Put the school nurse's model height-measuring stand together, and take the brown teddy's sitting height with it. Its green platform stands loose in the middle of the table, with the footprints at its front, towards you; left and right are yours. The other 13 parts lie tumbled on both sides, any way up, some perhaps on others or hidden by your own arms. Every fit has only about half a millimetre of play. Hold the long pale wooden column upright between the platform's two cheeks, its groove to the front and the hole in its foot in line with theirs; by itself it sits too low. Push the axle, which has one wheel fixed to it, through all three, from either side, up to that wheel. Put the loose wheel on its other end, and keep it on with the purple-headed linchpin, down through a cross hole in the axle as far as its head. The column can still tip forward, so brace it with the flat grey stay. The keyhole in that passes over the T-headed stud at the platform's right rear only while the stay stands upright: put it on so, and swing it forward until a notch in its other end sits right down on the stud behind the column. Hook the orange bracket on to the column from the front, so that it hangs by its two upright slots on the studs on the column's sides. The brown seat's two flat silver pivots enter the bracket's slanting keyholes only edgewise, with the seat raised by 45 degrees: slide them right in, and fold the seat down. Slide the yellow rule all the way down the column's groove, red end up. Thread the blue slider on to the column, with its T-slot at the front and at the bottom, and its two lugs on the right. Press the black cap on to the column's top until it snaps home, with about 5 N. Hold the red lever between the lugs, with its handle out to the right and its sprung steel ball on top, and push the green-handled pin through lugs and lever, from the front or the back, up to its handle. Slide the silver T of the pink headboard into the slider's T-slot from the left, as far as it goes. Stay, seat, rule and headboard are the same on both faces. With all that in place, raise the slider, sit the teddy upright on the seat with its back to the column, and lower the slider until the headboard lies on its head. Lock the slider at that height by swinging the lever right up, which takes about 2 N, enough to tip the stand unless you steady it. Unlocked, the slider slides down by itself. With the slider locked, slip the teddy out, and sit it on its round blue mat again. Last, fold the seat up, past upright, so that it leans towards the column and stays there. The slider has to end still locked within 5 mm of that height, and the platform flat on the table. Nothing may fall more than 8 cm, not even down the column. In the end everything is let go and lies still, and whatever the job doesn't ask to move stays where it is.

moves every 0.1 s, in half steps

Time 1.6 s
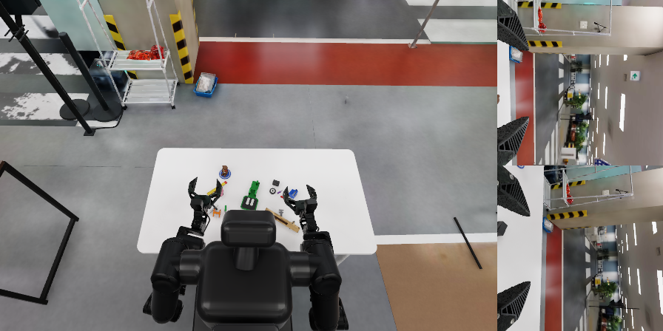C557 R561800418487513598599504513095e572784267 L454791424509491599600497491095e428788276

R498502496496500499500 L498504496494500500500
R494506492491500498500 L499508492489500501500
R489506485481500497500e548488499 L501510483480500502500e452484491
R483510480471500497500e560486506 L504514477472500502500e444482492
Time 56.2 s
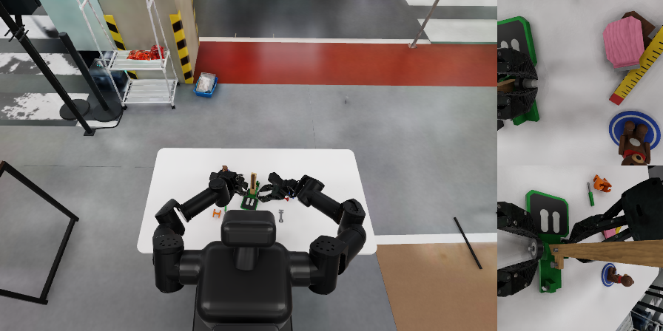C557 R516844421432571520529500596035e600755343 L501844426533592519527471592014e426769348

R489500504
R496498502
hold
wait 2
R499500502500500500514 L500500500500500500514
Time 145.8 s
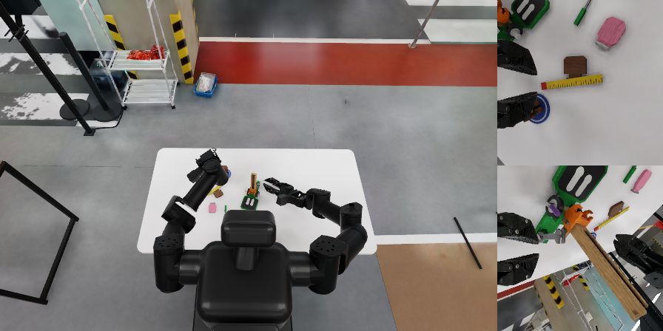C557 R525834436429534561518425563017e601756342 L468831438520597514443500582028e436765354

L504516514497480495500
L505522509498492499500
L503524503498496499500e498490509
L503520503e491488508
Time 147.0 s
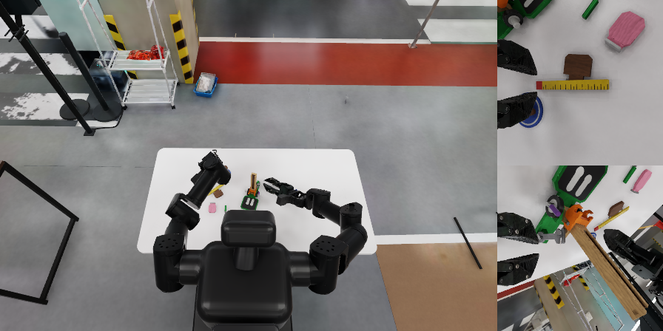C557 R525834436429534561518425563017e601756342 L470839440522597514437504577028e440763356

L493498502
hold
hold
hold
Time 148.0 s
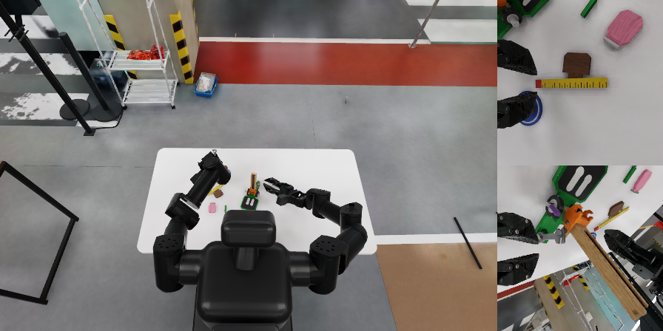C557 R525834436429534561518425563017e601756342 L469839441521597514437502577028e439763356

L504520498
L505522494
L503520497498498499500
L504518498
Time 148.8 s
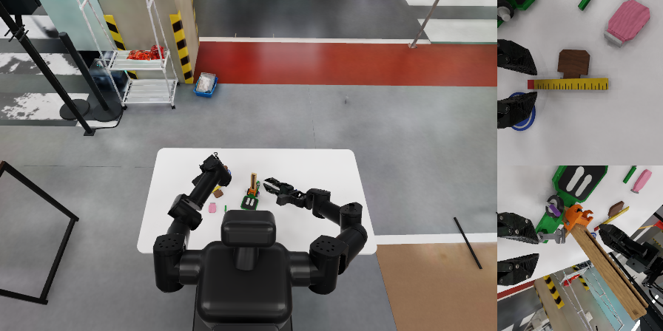C557 R525834436429534561518425563017e601756342 L471845441522597514436503577028e442763356

L505506504e499490507
L496506505
L497506500
hold
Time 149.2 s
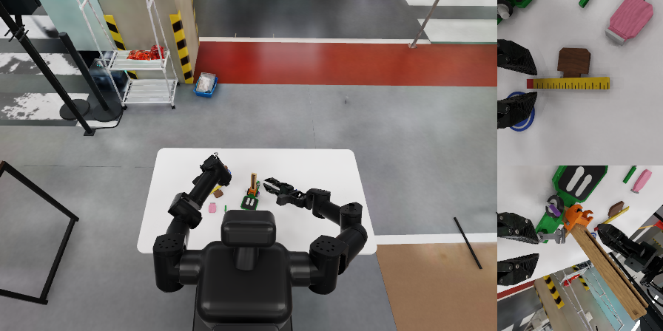C557 R525834436429534561518425563017e601756342 L471846441521597514436503577028e442762357

L503500500500500500471
L503502500500500500471
L503502500500500500480
L500502500500500500485
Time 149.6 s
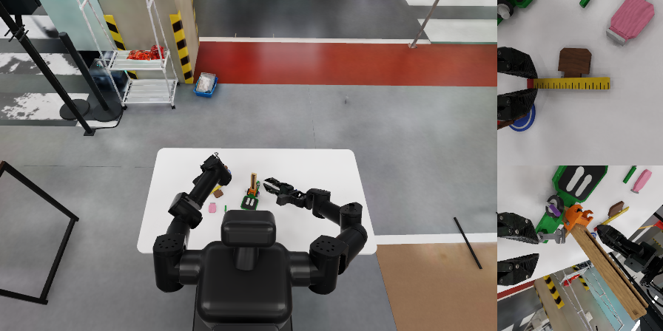C557 R525834436429534561518425563017e601756342 L471846441521597514436503577015e442762357

L500500500500500500485
L500500500500500500485
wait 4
R498494506497500503500 L498488499
R494488510493500505500 L496476499
R487472525488502511500 L496460499505500504490
R478458536483502517500 L498450499508502506490
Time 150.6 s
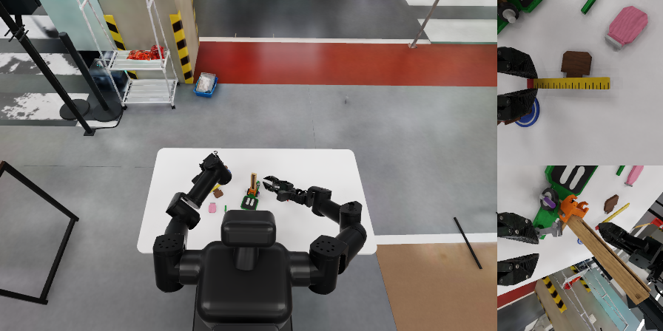C557 R523831439427535559523431569017e600756343 L470840441520597515435501576015e440762356

R474448543480502520500 L507458498516508516490
R473446548478502520500 L506472500522510524490
R474448546479502522500 L514480496523512525490
R474450543480502520500 L512480495525512526490
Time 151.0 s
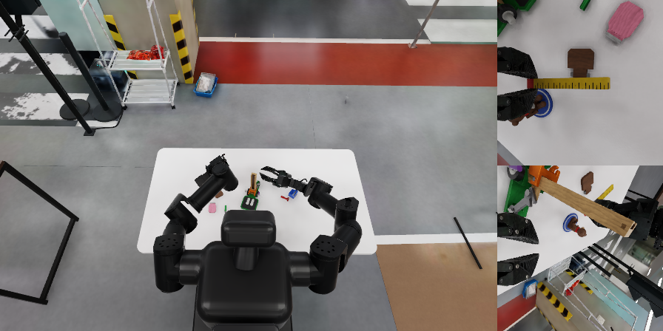C557 R519822447423533555533448578017e596755347 L471834441505595530442479578015e438766354

R480466530487500512500 L511480493525512526490
R486474522494500508500 L512482492525512526490
R494488510 L511480493525512526490
R496494505 L514480493525514526490
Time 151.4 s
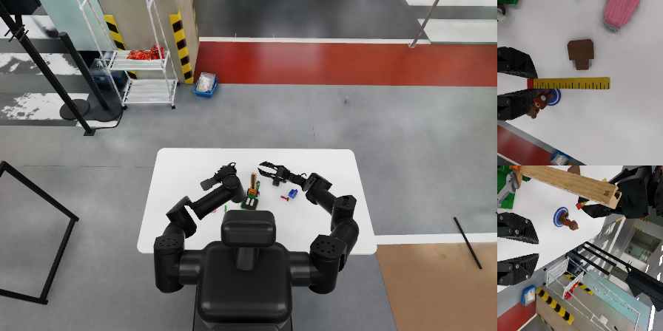C557 R517818451422532553535453581016e593755349 L472830441492589545452457577015e438769351

L512478495525514526490
L511478496525514526490
L511478496524514528490e511520481
L511482493524514528490e512524476
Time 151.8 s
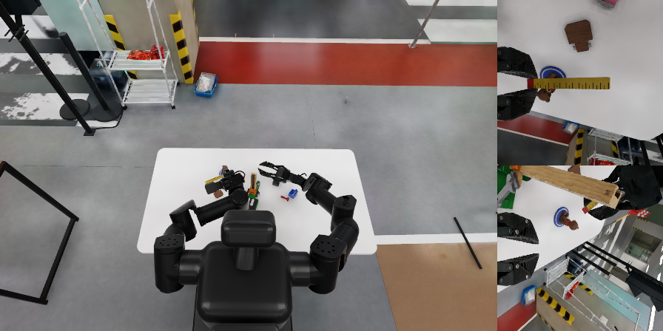C557 R517818451422532553536453581016e593755349 L474823441479574564472433568015e439772348

L514492486522514526490
L512486489522514526490
L514484493522514526490
L509482495524514528490e509524471
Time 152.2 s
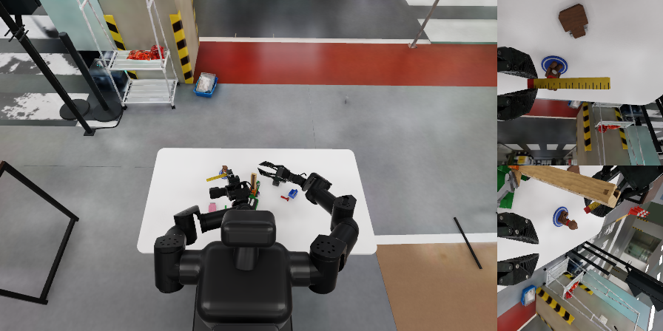C557 R517817451422532553536453581016e593755349 L476818440474556578493418556015e440775345

L509486492522514529490e506528465
L507494488519514527490
L508488491521514528490
L505484494522514529490
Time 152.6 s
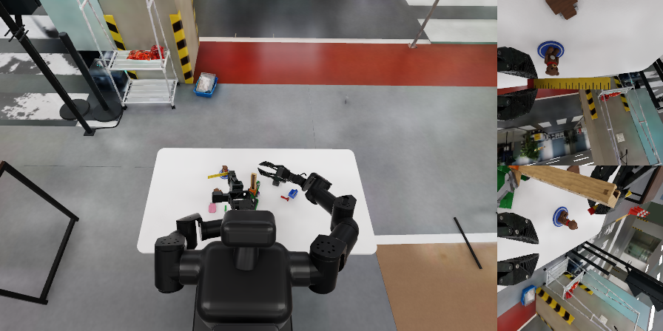C557 R517817451422532553536453581016e593755349 L478815439473539588512411544015e441778340

L507486495521516528490e495526462
L508484494521516528490e492528454
L498496490519512527490
L501490493521514528490
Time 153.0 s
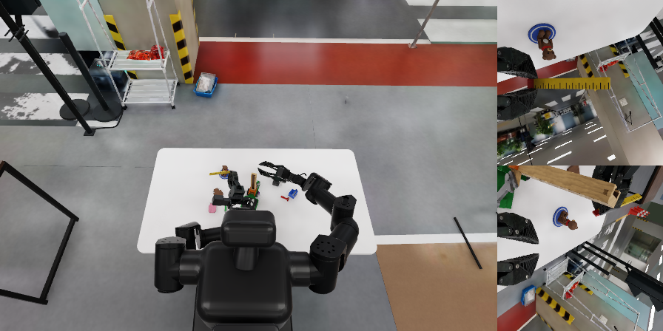C557 R517817451422532553536453581016e593755349 L480810439477519596535410526015e440782334

L505486494520514530490
L505486494520514530490e489514470
L507484495520516530490e486516467
L495494493518512528490
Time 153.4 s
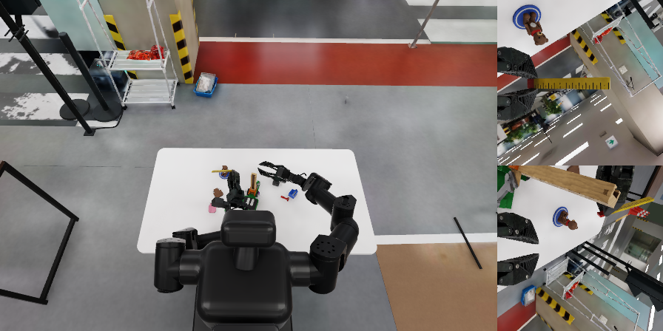C557 R517817451422532553536453581016e593755349 L483806438487500599555417507015e437784330

L501486496521514528490
L507486495520516530490
L505484497520516530490
L505480497521514531490e481500492
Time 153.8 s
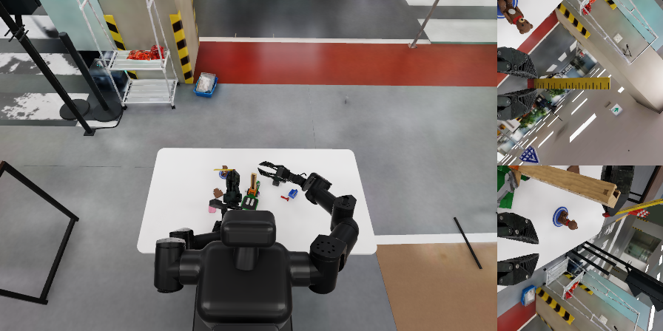C557 R517817451422532553536453581016e593755349 L484802436502481598572432485015e433784329

L508480496521514531490e481500492
L500486497517512530490
L501484498518514531490
L506480500520516530490
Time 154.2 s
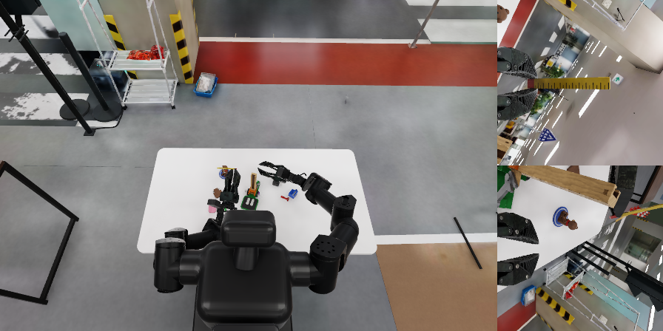C557 R517817451422532553536453581016e593755349 L486798435517469594582452469015e429783329

L508482496518514531490
L508482496518514531490
L507482498518514531490e472488505
L507482498520514532490e471486507
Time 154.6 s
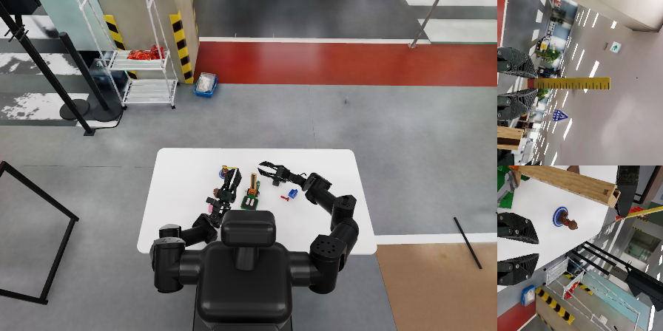C557 R517817451422532553536453581016e593755349 L489794434535463586586477455015e423780332

L500482500518512531490
L503482500518512531490
L502486501511506517490
L503488500510506516490
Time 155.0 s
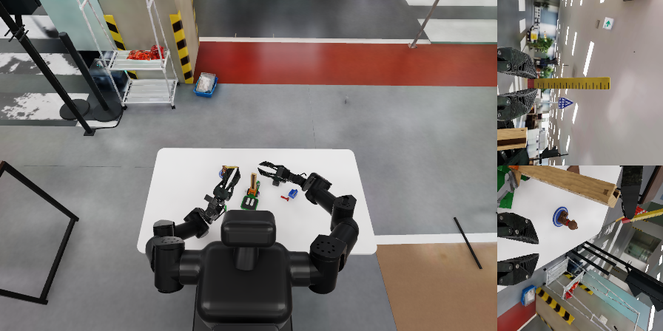C557 R517817451422532553536453581016e593755349 L490792434548462579585497447015e418777334

L507488495510510522490
L500486500512508520490
L504484498513508519490
L508486496512510523490
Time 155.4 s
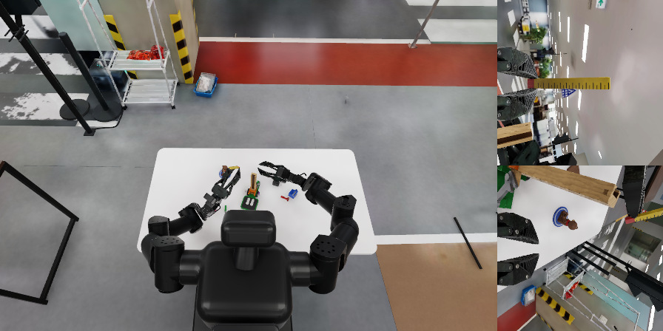C557 R517817451422532553536453581016e593755349 L491790433558464573581514443015e414773336

L503486500512508520490
L503488500508504509490
L503496500
hold
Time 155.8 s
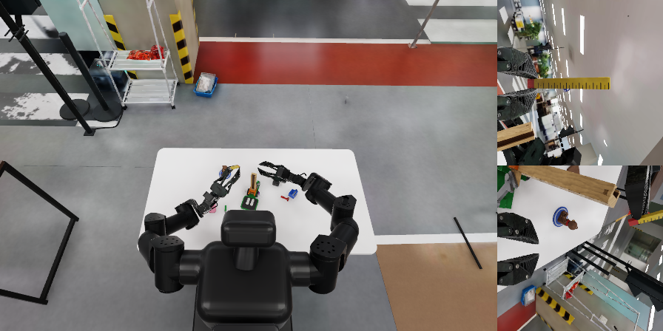C557 R517817451422532553536453581016e593755349 L491788433562465570578522441015e411770338

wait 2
L504492495508506515490
L508486494515510528490
L504478501518510531490
L510476498518510531490
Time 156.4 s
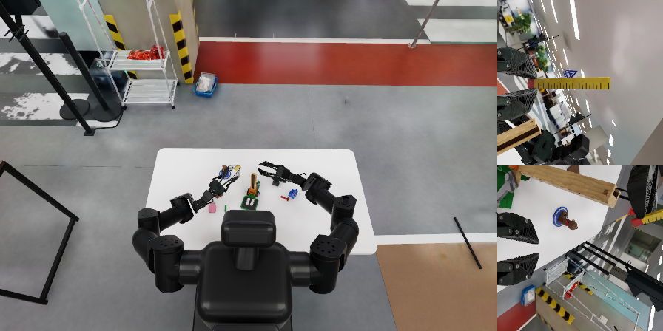C557 R517817451422532553536453581016e593755349 L493787432573471562568542440015e405765340

L508478496518510531490
L508476496518510531490
L509478495519510534490
L509476495520510532490
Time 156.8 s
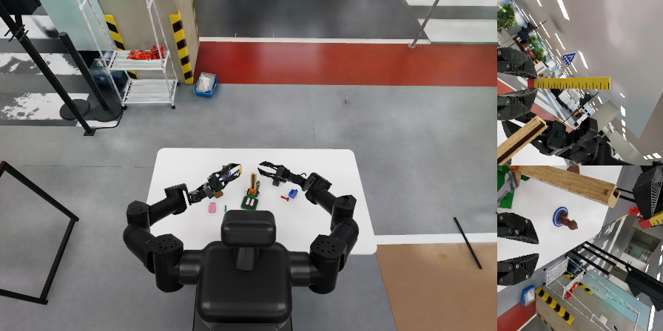C557 R517817451422532553536453581016e593755349 L495784431583483553550565443015e398756342

L509476495518508531490
L511478496518508531490
L511480493520508532490
L509482495520506532490
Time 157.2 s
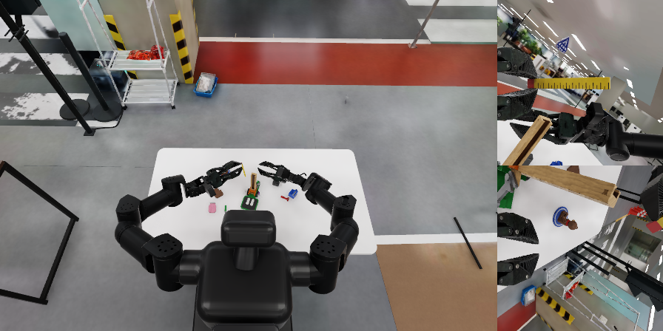C557 R517817451422532553536453581016e593755349 L496781430588497548530582451015e392748342

L509480492520506532490e476472491
L511478493521506531490e479474490
L508474496521504528490
L509476495521504531490
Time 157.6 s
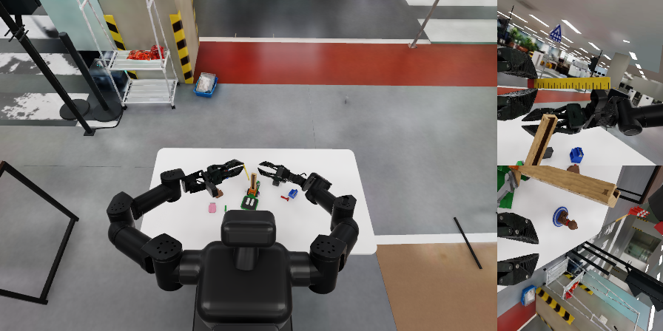C557 R517817451422532553536453581016e593755349 L498779429588511545507592463015e388742341

L511476496521504531490
L512476495521504531490
L511478493521504531490
L511478493522502529490
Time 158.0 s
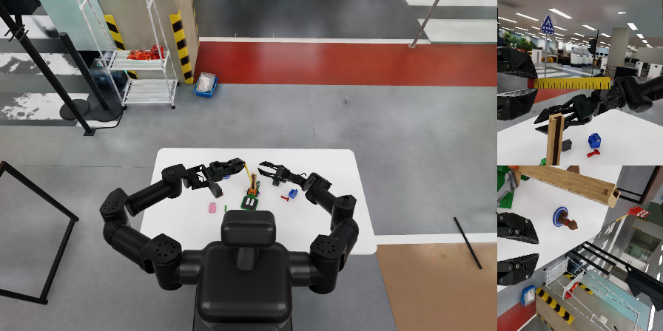C557 R517817451422532553536453581016e593755349 L499775429585525546484596477015e386736340

L511480493522502529490
L512482492524502531490
L511480493524500531490
L512480492522500529490
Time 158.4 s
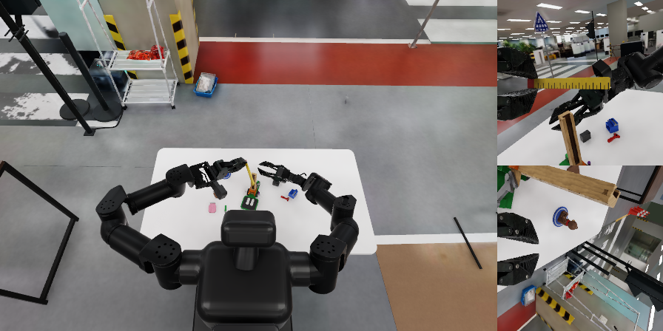C557 R517817451422532553536453581016e593755349 L501773428578536552462592493015e385733340

L512480492524500528490
L512482492525500526490
L513484490525500526490e506504505
L513484490527498528490e509508508
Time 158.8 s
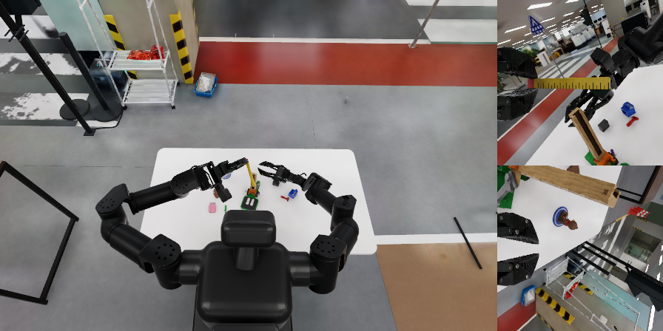C557 R517817451422532553536453581016e593755349 L502769428568541560443582509015e385732341

L515484492526496525490
L515486489526498525490
L515488489526498525490
L513486490528496523490
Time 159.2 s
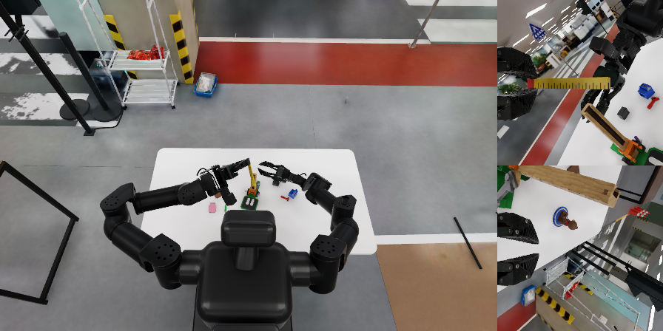C557 R517817451422532553536453581016e593755349 L503767427560540570430568521015e387733344

L515488489529494522490
L513488490529494522490
L515492489527496520490
L513492490527494520490
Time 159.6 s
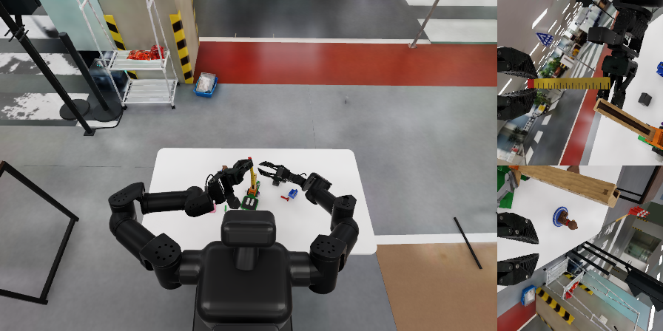C557 R517817451422532553536453581016e593755349 L505763427548531582418547531015e392735348

L512492492529494519490
L513492490530494517490
L509496492531492516490
L511496493531492516490
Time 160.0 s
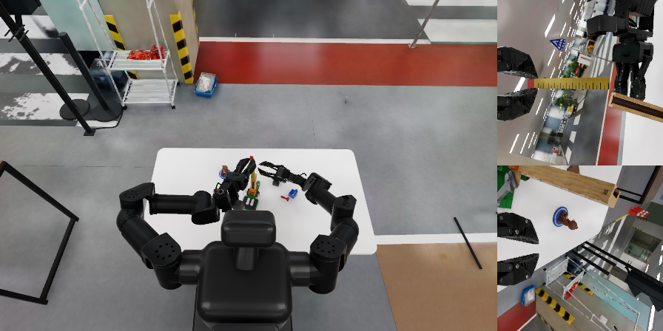C557 R517817451422532553536453581016e593755349 L507759425541515590411528536016e397739351

L509498495531492513490
L509496495534492513490e529538506
L508498496532490511490e530540504
L507498498532490511490
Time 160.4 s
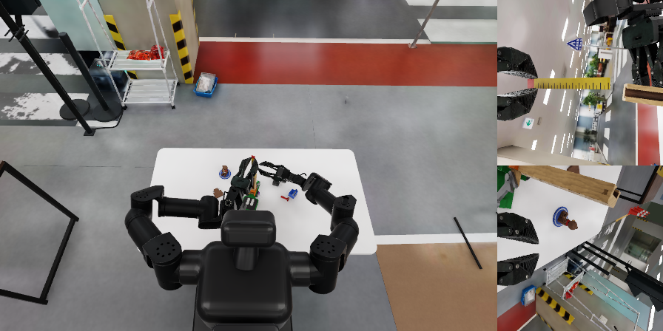C557 R517817451422532553536453581016e593755349 L509756424534494594407511535016e403745353

L508496496532490509490
L507498495532490506490
L505510497523494504490
L502522501513496503490
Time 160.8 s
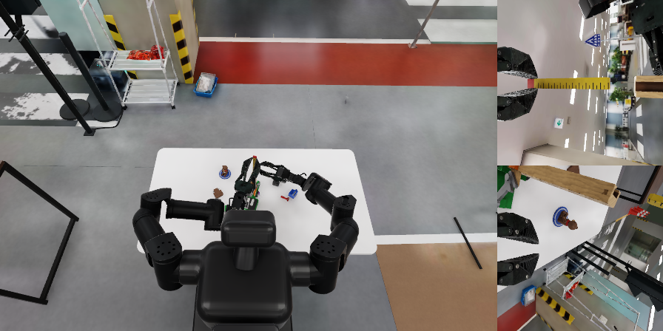C557 R517817451422532553536453581016e593755349 L510755423530476592405501531016e409750354

L502518501507498504490
L502516501
L500516500
L500520500
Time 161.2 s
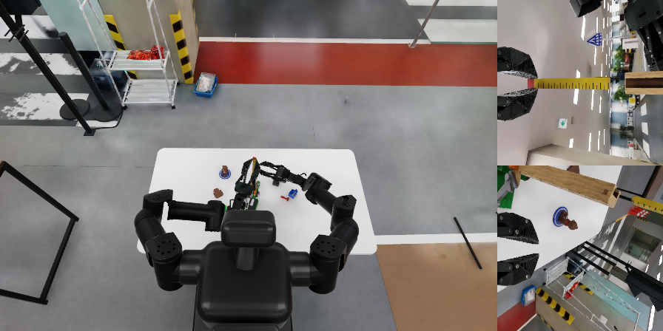C557 R517817451422532553536453581016e593755349 L510758423530474592405499531016e410752354

L500514500
L500508500
hold
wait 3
L500506500
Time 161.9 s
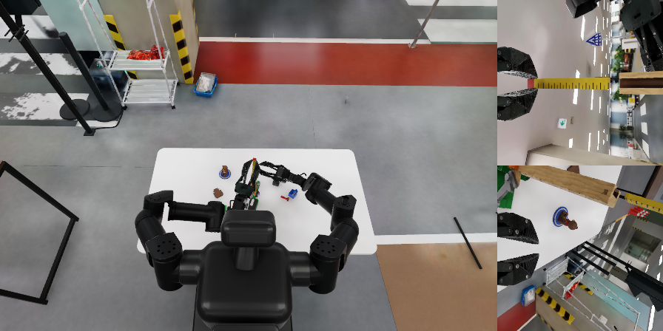C557 R517817451422532553536453581016e593755349 L510759423530474592405499531016e410753354

L498512499
L498516499
L498510499
hold
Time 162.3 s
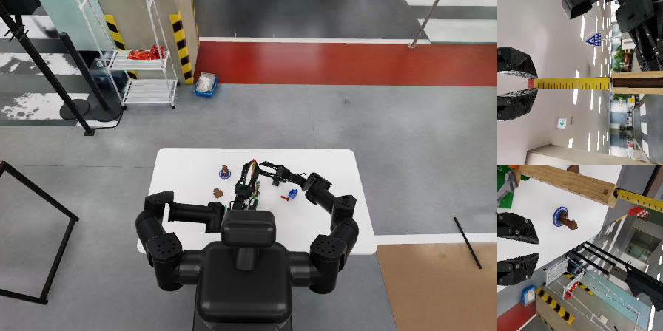C557 R517817451422532553536453581016e593755349 L510762423530474592405499531016e411754353

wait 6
L500502500
hold
L499504502
L499504502
L500504500
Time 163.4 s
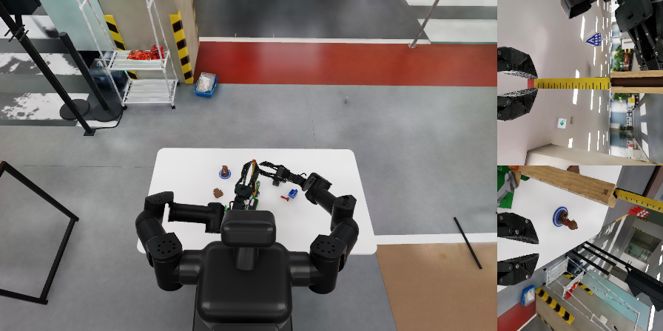C557 R517817451422532553536453581016e593755349 L510762423530474592405499531016e411754353

hold
hold
L502502501
hold
hold
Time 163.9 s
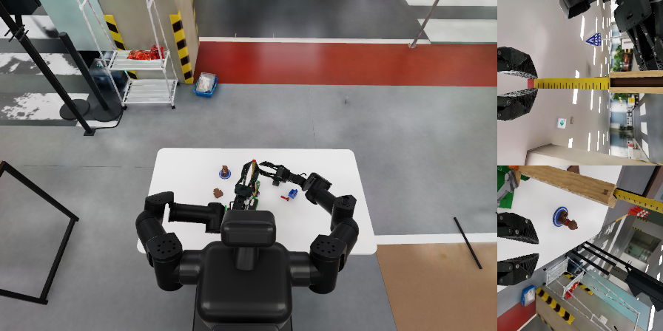C557 R517817451422532553536453581016e593755349 L510762423530474592405499531016e411754353

L500504500
L500506500
L500510500
L500512500
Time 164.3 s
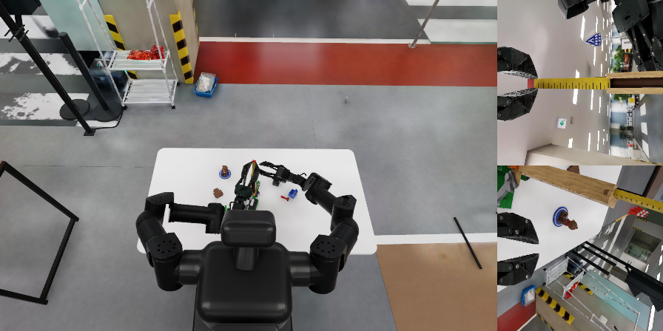C557 R517817451422532553536453581016e593755349 L510764423530474592405499531016e411755353

L500516500
L500516500
L500516500
L502516501
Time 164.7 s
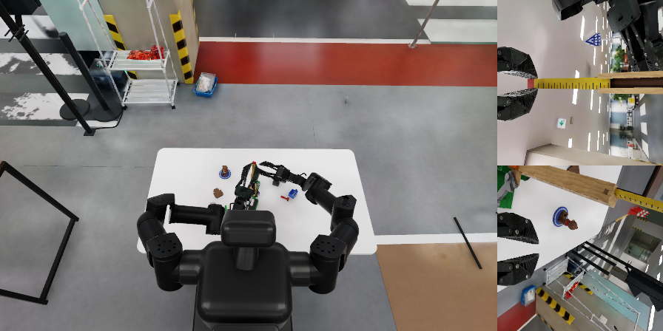C557 R517817451422532553536453581016e593755349 L510766423530474592405499531016e412756352

L502510501
L500504500
hold
hold
L500506500
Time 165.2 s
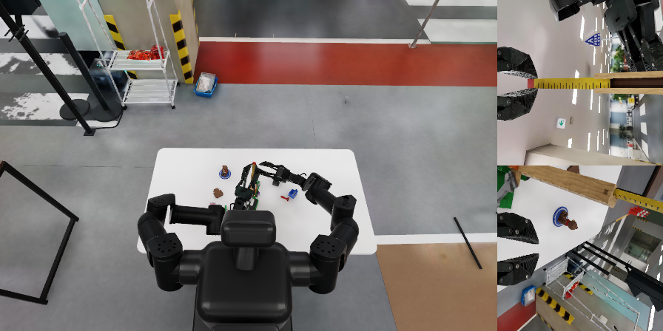C557 R517817451422532553536453581016e593755349 L510767423530474592405499531016e412757352

L500510500
L500514500
L500514500
L500514500
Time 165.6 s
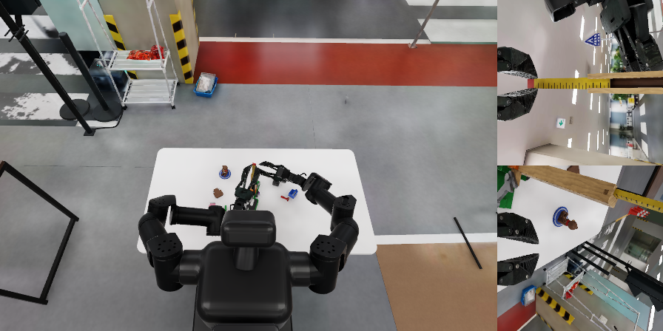C557 R517817451422532553536453581016e593755349 L510770423530474592405499531016e413758351

L500514500
L500514500
L500514500
L500514500
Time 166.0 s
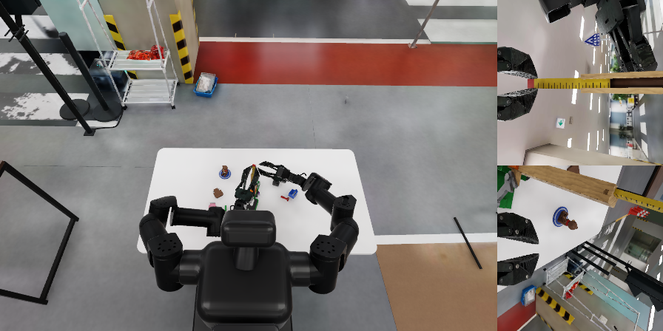C557 R517817451422532553536453581016e593755349 L510772423530474592405499531016e414759351

L500516500
L500514500
L500514500
L500514500
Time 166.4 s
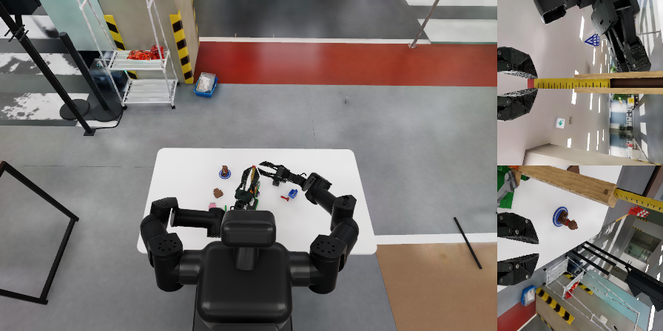C557 R517817451422532553536453581016e593755349 L510775423530474592405499531016e415761350

L500514500
L500516500
L499516502
L500514500
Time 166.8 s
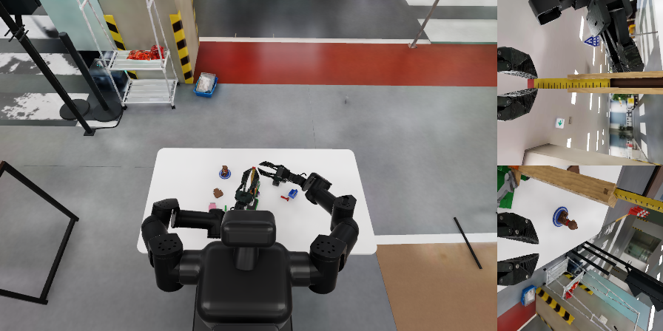C557 R517817451422532553536453581016e593755349 L510777423530474592405499531016e416762350

L500514500
L500518500
L499516502
L499514502
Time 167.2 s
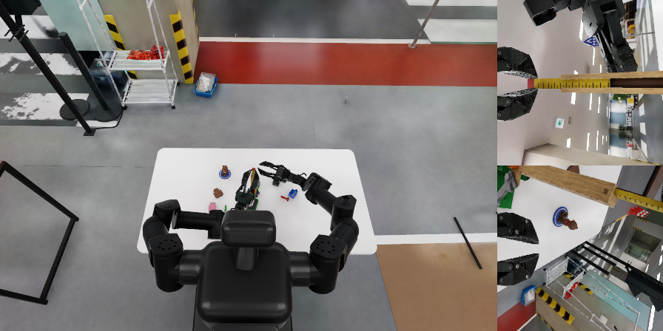C557 R517817451422532553536453581016e593755349 L510780423530474592405500531016e417763349

L500516500
L500516500
L500516500
L500514500
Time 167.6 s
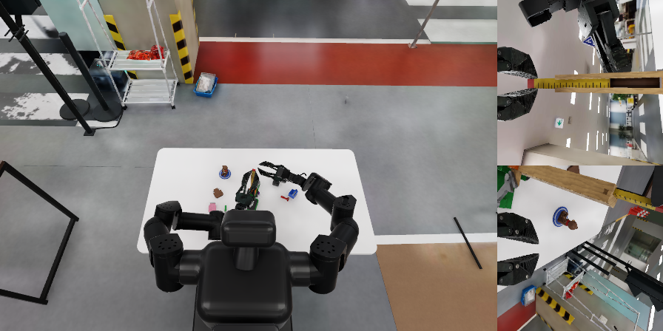C557 R517817451422532553536453581016e593755349 L510783423530474592405499531016e418765348

L500514500
L500514500e505514488
L500516500e505514488
L496514502
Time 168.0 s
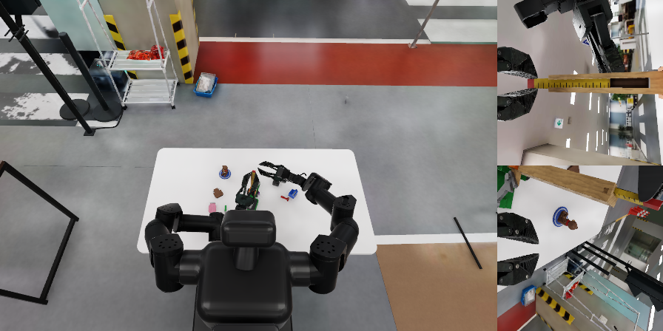C557 R517817451422532553536453581016e593755349 L510785423530474592405499531015e418767347

L499514502
L499516502
L499514502
L499512502
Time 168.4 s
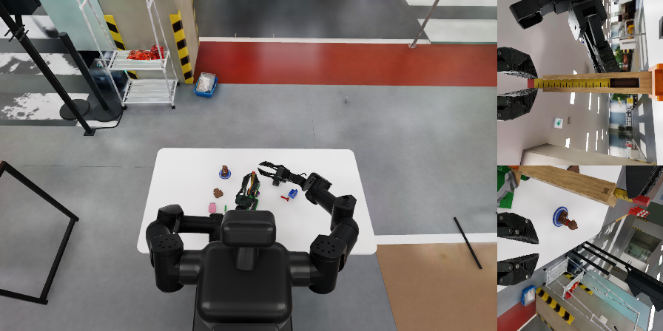C557 R517817451422532553536453581016e593755349 L510788423530474592405499531015e419768346

L499514502
L499514502
L499508502
hold
